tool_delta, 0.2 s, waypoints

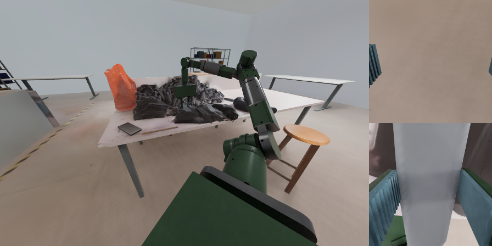R 6 279 730, 2 100 0, 90 -1 44, 45. L -689 809 -63, -62 67 41, 56 1 83, 86. Base. Head -55 30. Camera 391, 0 50 87, 100 0 0

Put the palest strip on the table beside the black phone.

R511446503500500502489 L500500500500500500500 B500500500
